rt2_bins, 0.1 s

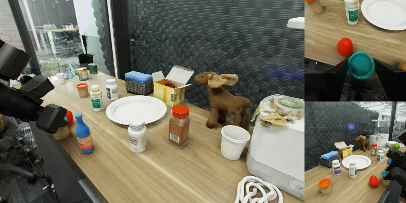R 349 99 53, 63 18 -76, 27 -96 0, 46. Camera 252 -370 308, 65 62 -45, 69 -72 -1

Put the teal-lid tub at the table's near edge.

0 128 128 134 128 128 128 144
